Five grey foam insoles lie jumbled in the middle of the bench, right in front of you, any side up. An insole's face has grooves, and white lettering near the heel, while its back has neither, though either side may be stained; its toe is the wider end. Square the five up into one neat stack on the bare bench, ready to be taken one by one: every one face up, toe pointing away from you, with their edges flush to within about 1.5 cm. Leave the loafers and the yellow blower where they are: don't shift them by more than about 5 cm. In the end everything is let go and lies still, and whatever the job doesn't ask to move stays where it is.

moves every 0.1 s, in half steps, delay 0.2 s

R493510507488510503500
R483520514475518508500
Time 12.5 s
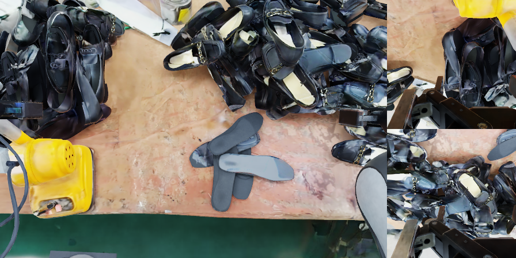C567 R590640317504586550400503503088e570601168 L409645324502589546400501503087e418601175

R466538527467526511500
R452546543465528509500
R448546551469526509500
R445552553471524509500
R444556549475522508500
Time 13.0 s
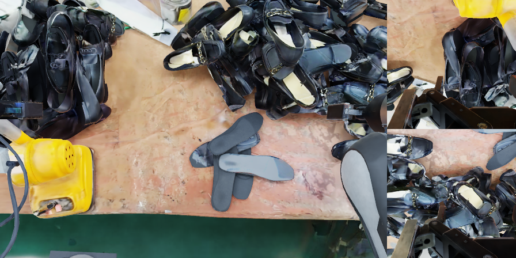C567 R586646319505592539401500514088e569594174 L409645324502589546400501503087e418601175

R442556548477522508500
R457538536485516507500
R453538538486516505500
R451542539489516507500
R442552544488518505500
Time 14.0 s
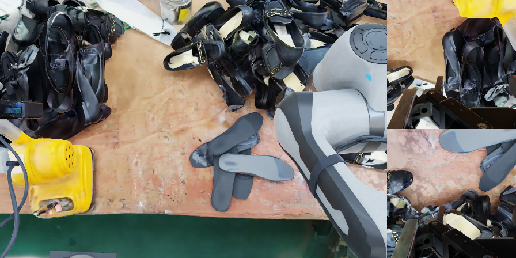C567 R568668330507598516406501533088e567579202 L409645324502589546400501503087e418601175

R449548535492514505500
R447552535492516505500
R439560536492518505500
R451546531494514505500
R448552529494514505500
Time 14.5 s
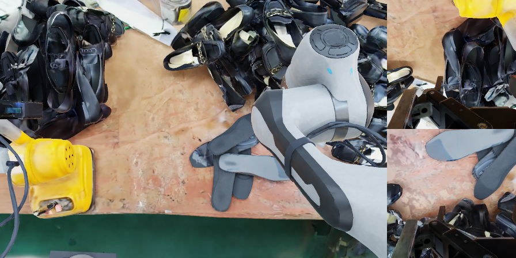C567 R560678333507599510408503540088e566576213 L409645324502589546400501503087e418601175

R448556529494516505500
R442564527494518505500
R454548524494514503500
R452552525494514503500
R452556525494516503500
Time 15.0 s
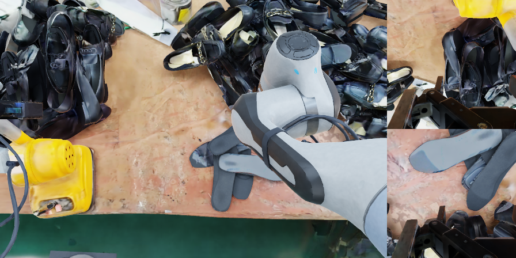C567 R550689336507600505412503547088e565575225 L409645324502589546400501503087e418601175

R446566525494518501500
R458552522496512500500
R458558520496514498500
R456560520496514498500
R450568519496518498500
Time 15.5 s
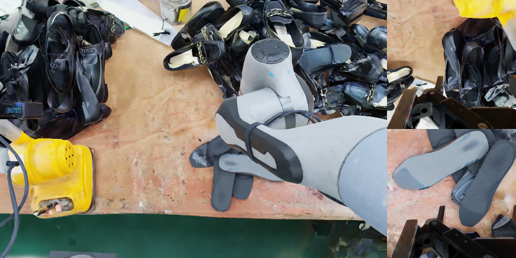C567 R541700336505600500416505555088e565575237 L409645324502589546400501503087e418601175

R457554516498514498500
R453560514498514498500
R453560510498516498500
R449562509498518498500
R452556506498516500500
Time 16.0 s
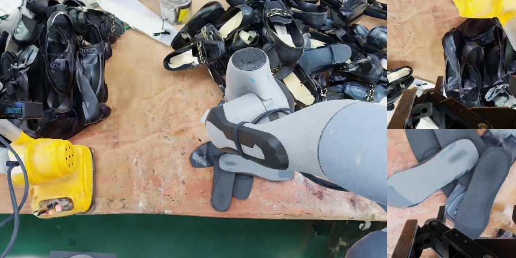C567 R535712337506600496422508562088e565577249 L409645324502589546400501503087e418601175

R459550508498516500500
R467542507500516500500
R475534508502516498500
R479528508502514498500
R481522508502512498500
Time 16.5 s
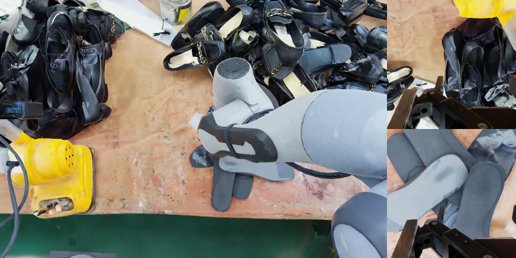C567 R528722336506600492429509569088e564581259 L409645324502589546400501503087e418601175

R483518510502510498500
R485516511502510498500
R487518511502510498500
R487518511502508498500
R489514511504506498500
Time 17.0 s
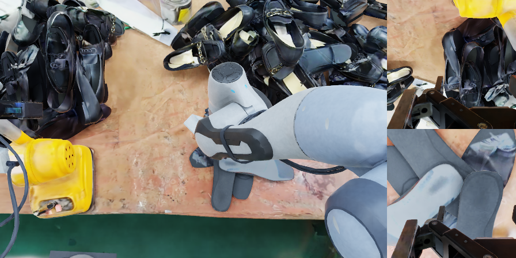C567 R526726335506599491434511574088e564582263 L409645324502589546400501503087e418601175

R491510511
R493504511
R495500513
R497500512
R497500512
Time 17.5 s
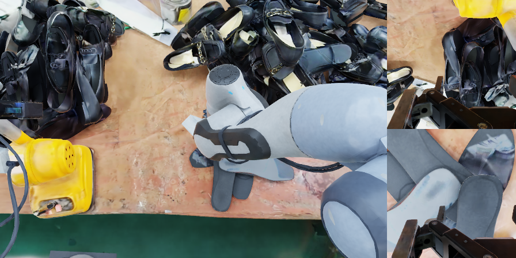C567 R525728335506599490436511576088e563583265 L409645324502589546400501503087e418601175

R497500508
R496500504
R496500502
hold
hold
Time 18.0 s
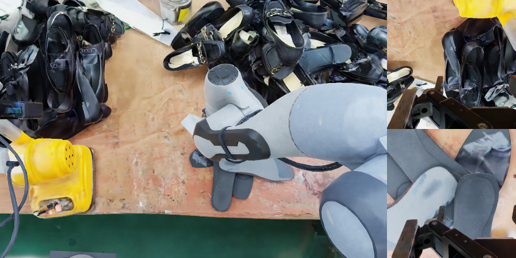C567 R524728336507599492436510577088e563583265 L409645324502589546400501503087e418601175

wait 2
R502514498500500500490
R502526496500500500490
R502534496500500500490
R501538494
R501530494
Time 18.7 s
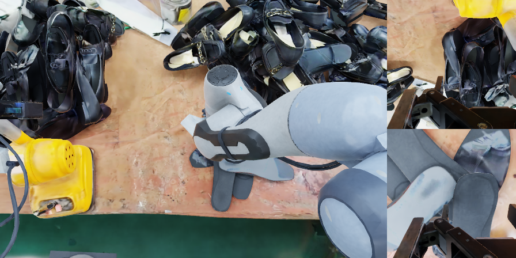C567 R524729336507599492436510577078e563584266 L409645324502589546400501503087e418601175

R499522494
R500510496
R500502496
hold
hold
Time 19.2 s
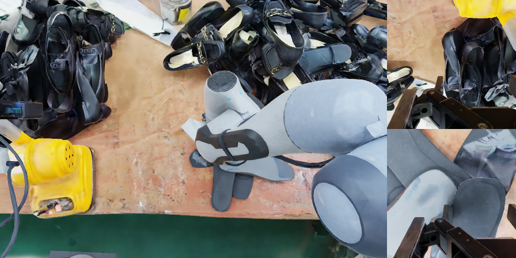C567 R524734336507599492436510576078e563586270 L409645324502589546400501503087e418601175

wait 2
R502498498500500500461
R502498498500500500461
R502498498500500500461
R502498498500500500475
R502498498500500500478
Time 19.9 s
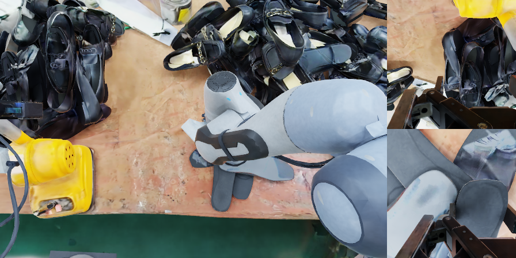C567 R524734336506599492436510576062e563586270 L409645324502589546400501503087e418601175

R502498498500500500478
R502498498500500500479
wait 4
R502480498
R502462498
R502430498
R501404494
R501418488
R499440488
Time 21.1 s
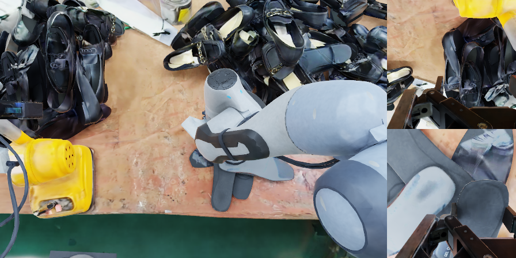C567 R524731337507600493437510577060e563585267 L409645324502589546400501503087e418601175

R501468488
R499490488494498503490
R499498488494498505490
R499498490494498505490
R499498492494498503490
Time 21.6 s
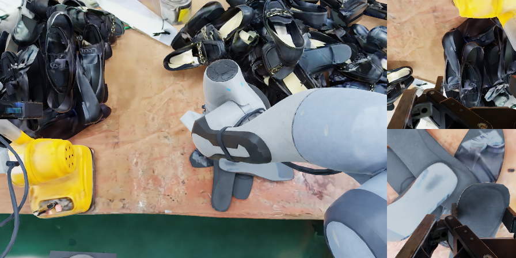C567 R525722337508600494437509577059e563581260 L409645324502589546400501503087e418601175

R500498496
hold
R498496500
R496496502
R498496504
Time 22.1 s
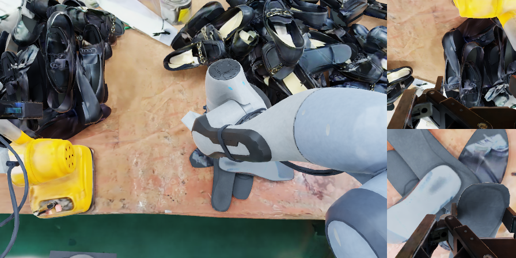C567 R525722335507599492436511576059e563581260 L409645324502589546400501503087e418601175

R498496504
R500498504
hold
hold
hold
hold
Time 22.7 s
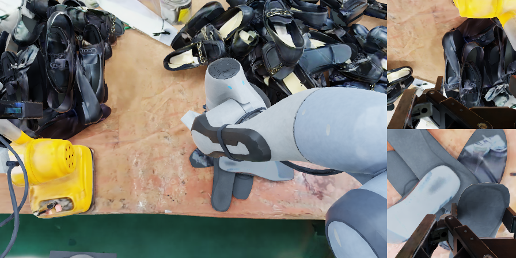C567 R524722335506599491436511576059e563581259 L409645324502589546400501503087e418601175

R500476500501504516490 L510500501499486490500
R500450500503506532490 L520502502498474482500
R508428501504506544490 L545502504497464472500
R522416500508508545490 L567506506497458466500
R531420493510508541490 L583508508497460466500
R533430485507508537490 L593512511495462466500
R528446481505506530490 L582510513497470472500
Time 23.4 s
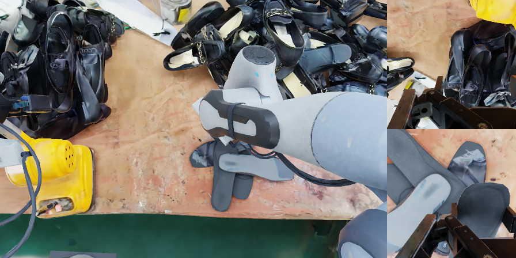C567 R523712337481598491439496579059e565578252 L415645324507589546402515487087e419601175

R529454483503506528490 L584510514497474472500
R527458485503506528490 L590510516497476470500
R527458487501508528490 L600512515497478468500
R529460487501508528490 L608514516495480468500
R531460487501508528490 L610514516495480468500
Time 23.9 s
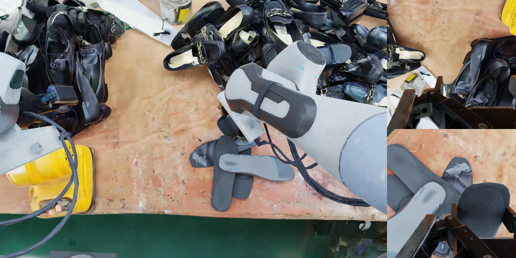C567 R526700336459591494444480581059e566575241 L430646325515588545410531469087e421600176

R531460487501508530490 L610514516495480468500
R527472487500506520490 L582512513496486476500
R527474487500506520490 L582512513496488476500
R523474488500508522490 L585512512494486474500
R523470488499508528490 L600514513493484470500
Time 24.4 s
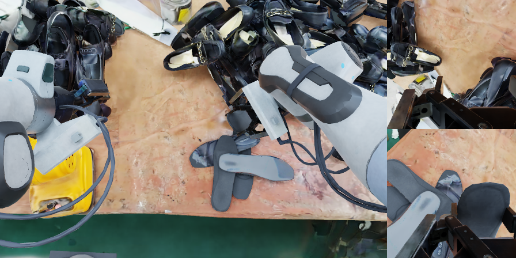C567 R529691335442581495451470582059e568575237 L447649327525586545421545459087e419597179

R525480488500508520490 L581512511494488476500
R527480489498508522490 L583514512494490476500
R525480488498508522490 L587514512493488472500
R523474488497508528490 L602516515493488469500e492466545
R523484490498508520490 L581514511494490476500e498472538
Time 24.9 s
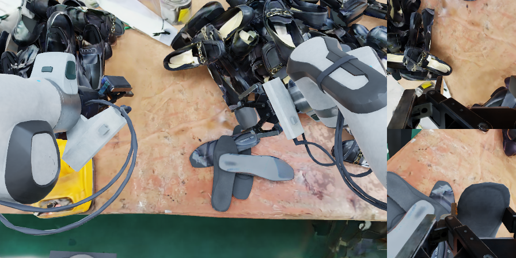C567 R531685335429571497459462583059e569575235 L461651329534583544431554452087e417593183

R523484490498508522490 L583516510492490475500
R519486490496508522490 L585514512489490473500
R519482488497508528490 L600514515489490467500
R519494490496506520490 L583510512492492475500
R519496492494506523490 L588512514489492473500
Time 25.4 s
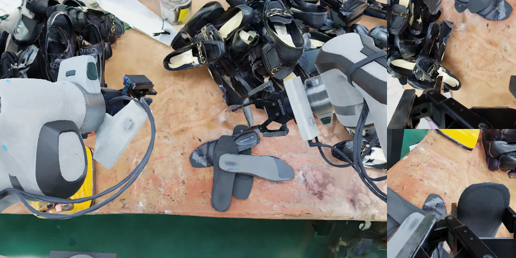C567 R533678334418558499467455583059e571574235 L476654330545578543444562446087e416588189

R516498495494506525490 L592514516487492471500
R514498495493508529490 L600514517487490467500
R514502497491508533490 L606520518485492465500
R514504497491508535490 L608524520485494465500
R512508499491506533490 L596524521485498467500
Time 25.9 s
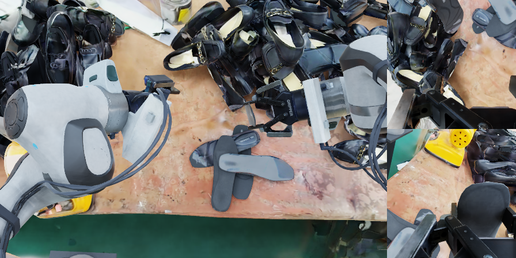C567 R534671332409542501477450583059e573575236 L491657331557572540459567438087e413582200

R506512499491506535490 L595526525485498465500
R500512500489506537490 L595528527485498463500
R500516500489506533490 L581522527487498469500
R494520501489506535490 L581528527485498467500
R488522501490504539490 L585530526483500463500
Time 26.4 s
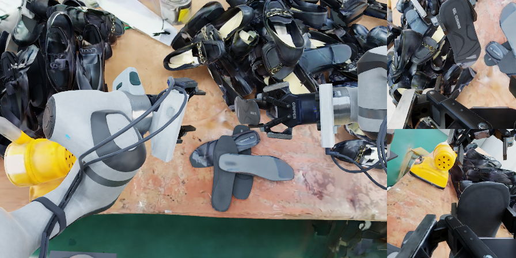C567 R534667332402520503492446584059e576576243 L508662331571561534476567430087e414576218

R490526501489504531490 L568520522487502469500
R496532498490502519490 L568526524485504467500
R504534500489502507490 L568526522483502463500
R506526499490502501490 L556518519487502469500
R508522501490502499490 L550524519487504469500
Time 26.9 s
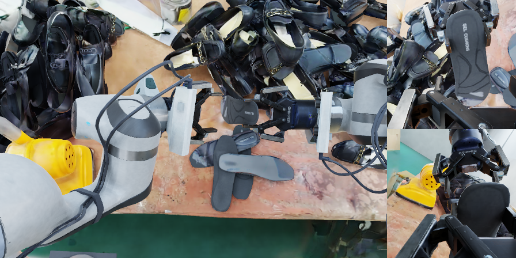C567 R531666332400500504503447584059e579578252 L520668333582549528489562423087e421574232

R508520501492502499490 L544520520487504471500
R506520499492502499490 L540518518489504471500
R504520500492500499490 L530514519492502477500
R500516498492500499490 L526514520494502478500
R498512498 L520510518494502480500
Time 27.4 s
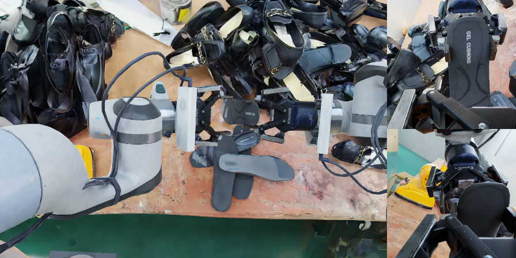C567 R532668332400499505505448585059e580579253 L528673334591536521497555417087e426575243

R498506498 L518508518494502480500
L514508519494500482500
L514508519496500482500
L516508517496500482500
L512506517499500484500
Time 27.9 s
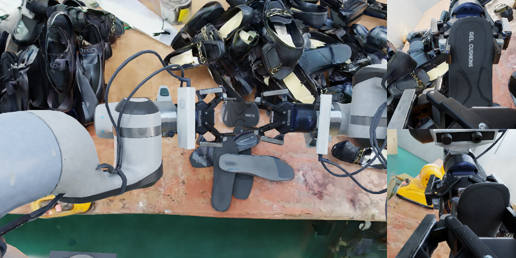C567 R533669332400499505505451587059e580579255 L532676334594528517500550413087e430576250

L508502517499500488500
L506498518501498492500
L503494516503498494500
L503490512504498496500
L501490512504498496500
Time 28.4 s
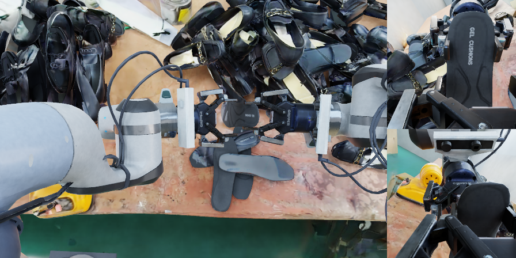C567 R532670332400499505505451587059e580579255 L533679335596523515502547412087e432577254

L501492510
L501496508
hold
hold
R502502498
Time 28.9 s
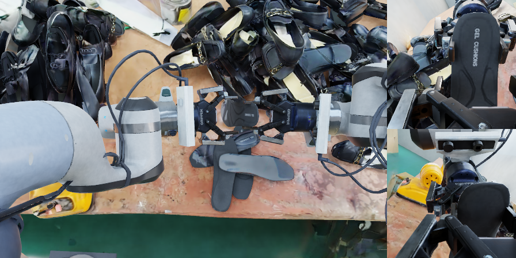C567 R532669332400500505505450587059e580579254 L533677336596521516504548412087e432577254

R500504498
R500502498
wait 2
L506500497497502508500
L514500497493504515500
L516502497493504515500
L522504494493504515500
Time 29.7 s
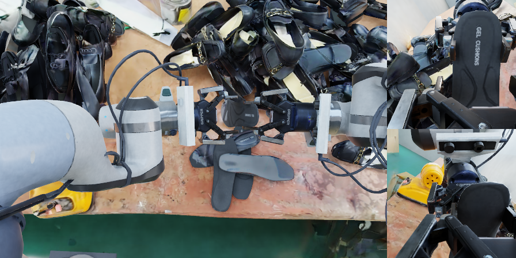C567 R532669332400500505504450587059e580579254 L534677337596522516504548413087e432578255

L519506490495504511500
L515510489495504511500
L511512489495504509500
L509512489495504509500
L507510489495504509500
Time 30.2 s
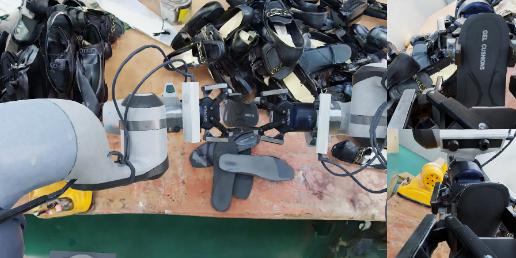C567 R532669332400500505504450587059e580579254 L536676338596524516502548412087e432578255

L507508487495504509500
L507508487495504509500
L507506489495502507500
L503502492496502504460
L502500496498500502460
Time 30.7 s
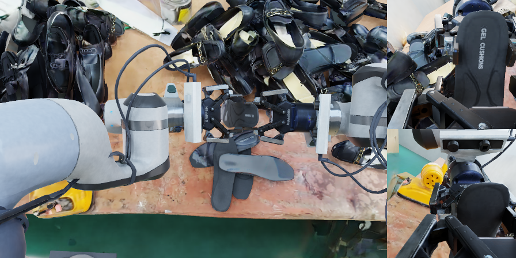C567 R532669332400500505504450587059e580579254 L536678337595526515501547412087e433578255

L498500498500500500460
L496498500500500500471
L496496500500500500476
L496496500500500500476
L496496500500500500476
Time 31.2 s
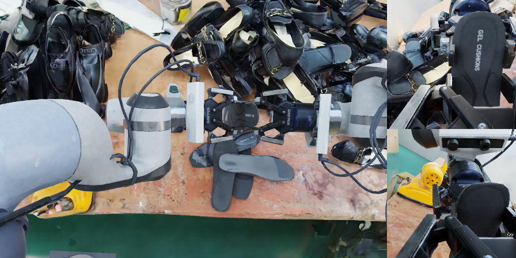C567 R532669332400500505504450587059e580579254 L537678336595528514499546411064e433578255

L496496500
L496496500
L496496500
L496496500
R500500500502500500529 L496496500
R500500500502500500529 L496496500
R500500500502500500529 L496496500
R500500500502500500522 L498496502
R500500500502500500510
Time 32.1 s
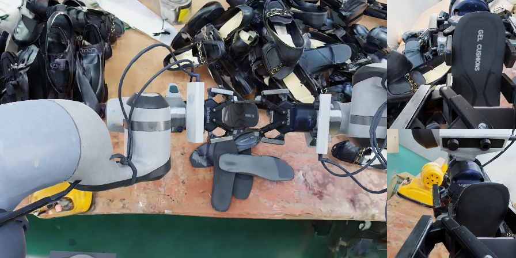C567 R532669332400500505504451587072e580579254 L537678336595529513499546411064e433578255

hold
hold
hold
hold
hold
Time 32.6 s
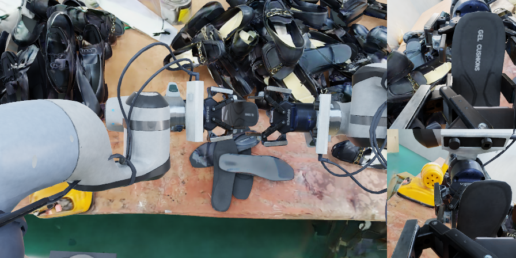C567 R532669332400500505504450587088e580579254 L537677336595528513499546411064e433578254

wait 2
R524500500497500494500 L480498496504500504490
R548502502495500488500 L459494494509502509490
R562510518489502473500 L443496491518506520490
R570516540482504461500 L433496490527508532490
R558524565479506452500 L429504489532512537490
R541530579477508446500 L426510487534514539490
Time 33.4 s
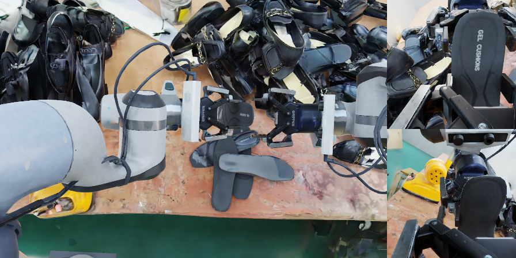C567 R537672332400506504501451587088e580579253 L532679337593534514495549413064e431577252

R524522562482506459500 L449510487525512528490
R508534564482506461500 L445520489523514528490
R500548564482506461500 L441532491525518530490
R501546556485506465500 L449532493521516526490
R499554556483506463500 L441538495523518528490
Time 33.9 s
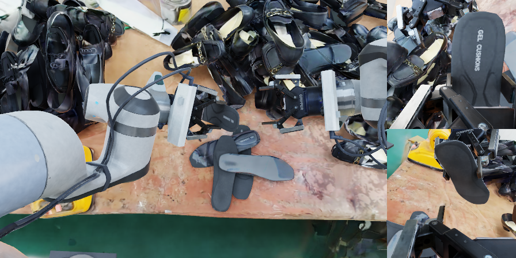C567 R543677343406533507493461592088e579578251 L521681337585551514477560423064e427575246

R499566558480508460500 L433544496525520532490
R501560550483508467500 L443538495521518526490
R498568542483510467500 L439542496521520526490
R497576534483510463500 L435546496521522528490
R503570528485510467500 L442542497519520526490
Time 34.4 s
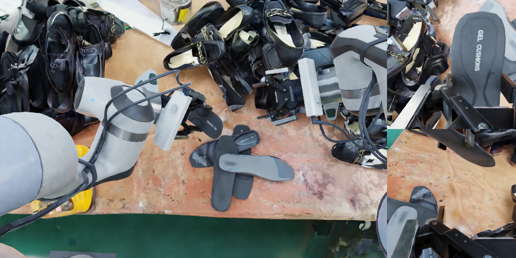C567 R542687350416555507488470595088e576578252 L510688338575565514459562433064e426575245

R499574516485512465500 L438550498519522528490
R500578502485514463500 L434556500519526530490
R502572496485514467500 L440554500517524527490
R502576476487514465500 L438562502517526529490
R504578461487514463500 L436570504515528531490
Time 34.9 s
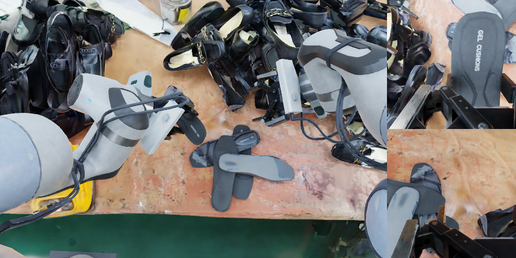C567 R542699353431572507488480597088e574579255 L499696339564576514441559445064e426575245

R506570459489514465500 L444568505513526529490
R507566445489516465500 L444570507511526527490
R508562437491516465500 L444572507511526529490
R512556431491518467500 L444570507511528529490
R513552422493518465500 L446572507509528529490
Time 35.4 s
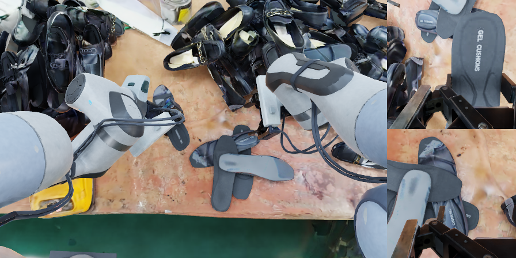C567 R542713346448585505491488599088e571579255 L488705340552585513425552459064e427576248

R514546416493518465500 L448570507509530529490
R514542416495518464500 L450568507507530530490
R514540414496518462500 L448570507507532531490
R516540414496520460500 L448574507505534534490
R513530428499518466500 L456564504505528528490
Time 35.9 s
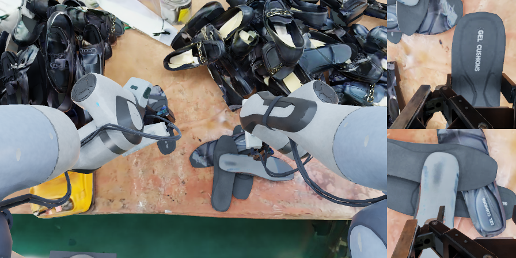C567 R545725333469595504497495600088e568578252 L478715341537592512412539474064e429577254

R510528439499520464500 L460566504503528530490
R511524449500522460500 L460566504501532534490
R509514467501518468500 L464564501500536538490
R504506480502516480500 L472562503500536540490
R505502491503512492500 L488558503499530532490
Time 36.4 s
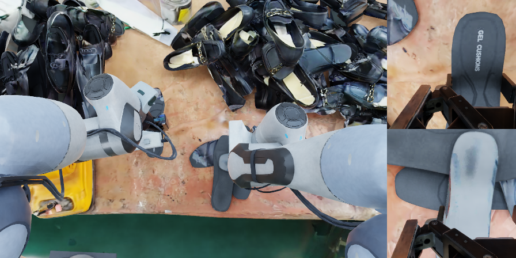C567 R547732321494600503504498600088e566577250 L469724342520598509402520494064e431579261

R506498499502508498500 L500554504498520522490
R506496501502506500500 L507550505497514514490
R504496502 L505546506499510510490
R504496502 L503536508499508508490
R502496502 L501534506499506506490
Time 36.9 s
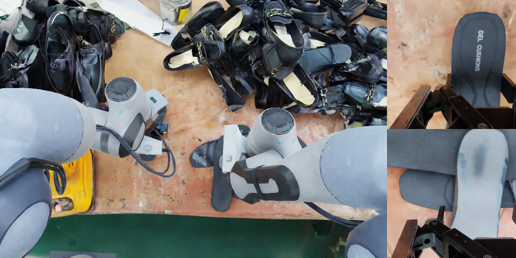C567 R547733319500600503507497600088e566577250 L466731342505600507400504509064e435582266

R502496500 L503532506
L503534506
L502536504
L502532504
L504526504
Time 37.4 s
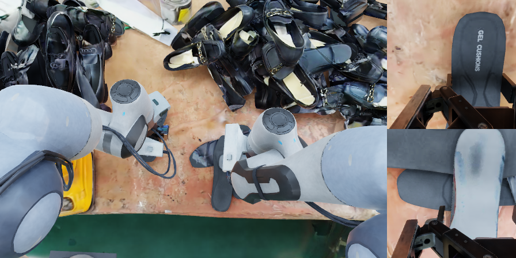C567 R547733319500600503510497599088e566577250 L466735342503600507401503511064e437583269

L504520504
L506516503
L506516503
L504516504
L504516502
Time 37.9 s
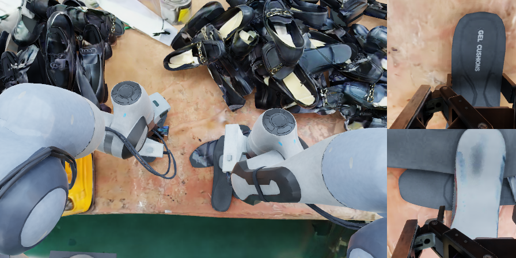C567 R547732319500600504510496599088e566577249 L466736342503600507401502511064e437584270

L502512502
L500508502
hold
L496498502
L496494500
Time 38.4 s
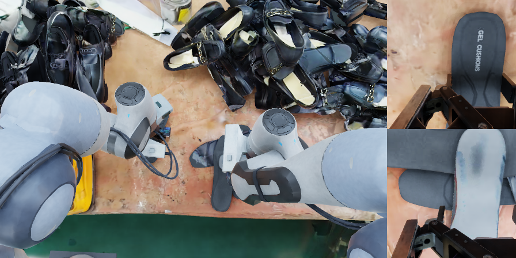C567 R547732319500600504510496599088e566577249 L467739342502600506401501512064e439586272

L498494500
L500496498
L500496498
L500496496
L500496498
L500496498
L500496498
R490502503502504500494 L500496498500500500516
R482502504504508500494 L500496498500500500516
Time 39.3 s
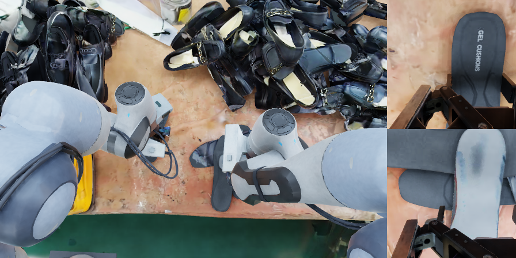C567 R547732319500600504510496599088e566577249 L466739343502600506401501512064e439586272

R482510504504506500494 L500474498500500500516
R486520501 L500452498500500500509
R492526501 L498424496500500500507
R496530500 L497406490498498500508
R496530500 L497398486498496500507
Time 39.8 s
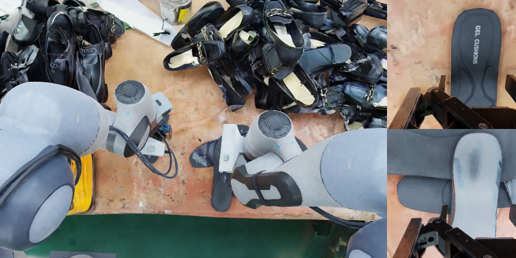C567 R546732320501600506511494599082e566577250 L467736344502600507401501513080e438585270

R496526502 L496396482498494500500
R494522503 L496398480498494500500
R494520505 L496404478498494500500
R494516505 L494432480496494500500
R494514505 L494462482496494500500
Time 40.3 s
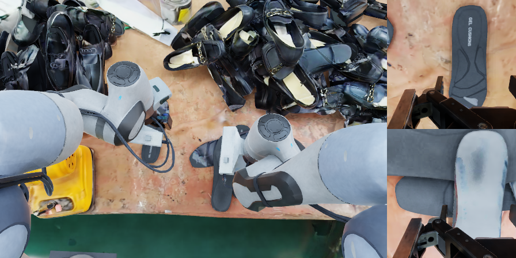C567 R546735319501600506511494599082e566578253 L467718345502600508401501514087e430578259

R495512507 L495488484496494500500
R495512507 L495504486498494502500
R495512507 L497508488496494502500
R495512507 L497506490498494502500
R495510507 L499504492
